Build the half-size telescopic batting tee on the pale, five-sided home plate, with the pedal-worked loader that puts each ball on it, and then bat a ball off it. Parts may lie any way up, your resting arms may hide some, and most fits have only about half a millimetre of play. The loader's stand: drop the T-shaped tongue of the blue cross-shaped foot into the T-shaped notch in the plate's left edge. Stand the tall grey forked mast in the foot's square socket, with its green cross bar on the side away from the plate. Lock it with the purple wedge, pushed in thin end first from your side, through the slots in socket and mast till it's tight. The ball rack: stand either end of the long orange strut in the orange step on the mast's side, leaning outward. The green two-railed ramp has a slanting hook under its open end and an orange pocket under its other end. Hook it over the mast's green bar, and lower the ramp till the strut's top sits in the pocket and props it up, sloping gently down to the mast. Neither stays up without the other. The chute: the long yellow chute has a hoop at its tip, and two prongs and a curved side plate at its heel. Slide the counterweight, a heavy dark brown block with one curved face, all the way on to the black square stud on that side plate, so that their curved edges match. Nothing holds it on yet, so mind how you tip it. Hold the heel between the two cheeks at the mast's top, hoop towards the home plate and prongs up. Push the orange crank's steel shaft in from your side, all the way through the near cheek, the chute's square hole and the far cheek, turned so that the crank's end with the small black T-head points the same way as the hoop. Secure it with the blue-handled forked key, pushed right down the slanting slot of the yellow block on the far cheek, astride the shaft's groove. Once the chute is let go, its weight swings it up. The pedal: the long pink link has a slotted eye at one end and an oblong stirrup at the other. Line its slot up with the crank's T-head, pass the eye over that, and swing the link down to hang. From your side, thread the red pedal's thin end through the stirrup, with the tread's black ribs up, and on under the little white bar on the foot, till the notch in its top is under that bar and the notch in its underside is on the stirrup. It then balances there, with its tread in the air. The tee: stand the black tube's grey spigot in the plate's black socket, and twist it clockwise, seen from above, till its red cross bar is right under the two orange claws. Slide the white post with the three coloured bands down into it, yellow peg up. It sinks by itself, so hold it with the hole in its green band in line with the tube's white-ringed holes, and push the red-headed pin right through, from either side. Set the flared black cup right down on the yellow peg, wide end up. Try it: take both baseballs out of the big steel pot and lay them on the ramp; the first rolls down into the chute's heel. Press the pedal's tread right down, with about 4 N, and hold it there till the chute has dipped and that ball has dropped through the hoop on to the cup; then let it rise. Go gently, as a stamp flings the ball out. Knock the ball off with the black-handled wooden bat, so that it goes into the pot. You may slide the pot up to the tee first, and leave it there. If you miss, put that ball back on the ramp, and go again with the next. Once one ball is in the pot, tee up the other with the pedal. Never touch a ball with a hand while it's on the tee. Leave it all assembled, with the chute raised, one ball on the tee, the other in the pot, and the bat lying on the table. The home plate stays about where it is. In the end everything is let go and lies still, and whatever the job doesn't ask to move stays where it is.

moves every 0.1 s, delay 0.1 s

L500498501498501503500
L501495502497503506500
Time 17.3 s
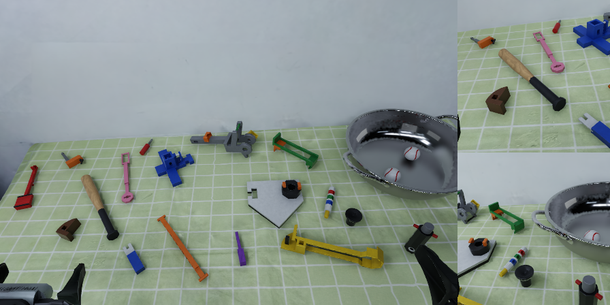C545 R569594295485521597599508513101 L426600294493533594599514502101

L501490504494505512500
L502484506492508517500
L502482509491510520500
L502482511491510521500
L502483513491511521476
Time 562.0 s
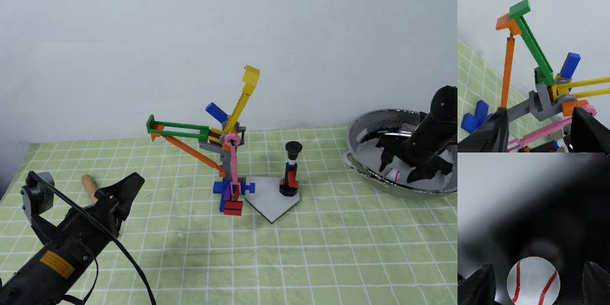C545 R589633359497598521585514449053 L456588323539509592552416486039

R496502500
R496502500
R496501500
R497500501
hold
hold
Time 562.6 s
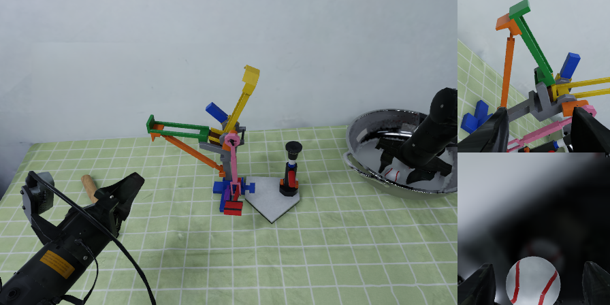C545 R588634358496598521585514450053 L456588323539509592552416486039

hold
hold
hold
R499500501500500500460
R499500501500500500460
R499500501500500500462
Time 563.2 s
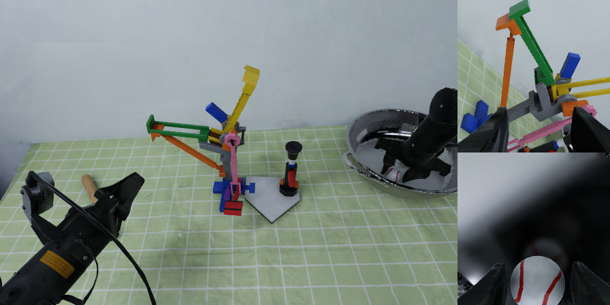C545 R588634359496598521585514450036 L456588323539509592552416486039

R500500501500500500468
R500500501500500500468
R500499501500500500468
hold
hold
hold
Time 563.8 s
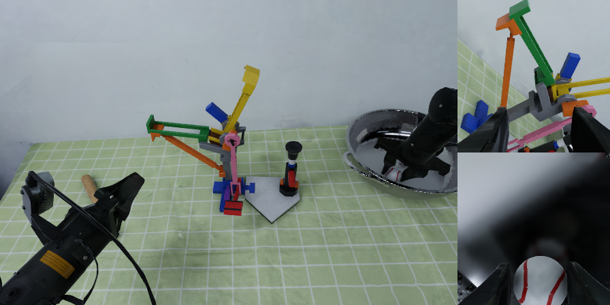C545 R588634359496598521585514450033 L456588323539509592552416486039

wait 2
R500491499
R500481499
R499462499
R499445499
R488438497504498499490
R477440494506496498490
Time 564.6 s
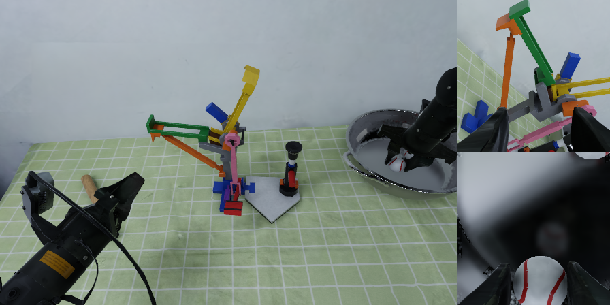C545 R587623359495598521586515450033 L456588323539509592552416486039

R462447490509493497490
R452452488511490496490
R454462485510490497490
R460472484508491497490
R466477485507492497490
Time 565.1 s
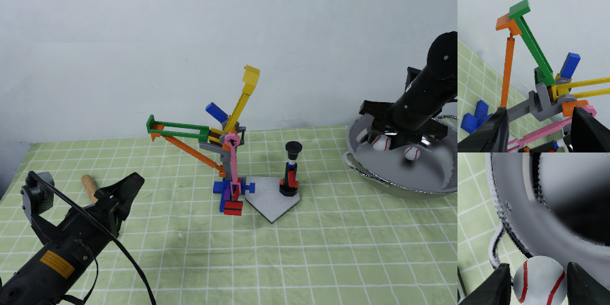C545 R569603355494595531591518464033 L456588323539509592552416486039

R478483489506495497490
R479483488506494498490
R475482486506492498490
R470480483506491498490
R477484487506493498490
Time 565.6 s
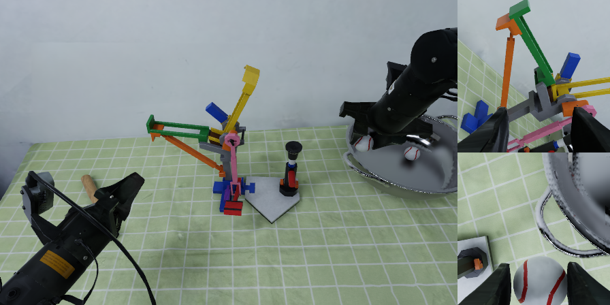C545 R556597349492593536595518474033 L456588323539509592552416486039

R477485485505493498490
R475485482505492497490
R471483479506490497490
R478486483505492498490
R479487483505492498490
